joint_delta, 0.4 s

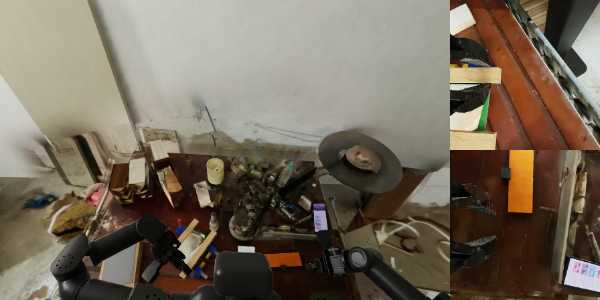R joints -73 -102 85 -133 -124 53 -41, 261 -366 74, 20 3 -98, 14 -99 -1, 39. L joints -92 83 -101 -131 -36 -68 -46, 198 225 89, -13 -24 -96, 48 83 -28, 31. Camera -92 34 1226, 68 4 -74, 7 -100 1

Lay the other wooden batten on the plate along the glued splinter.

R500500500500500500500501 L500501501514485486519469
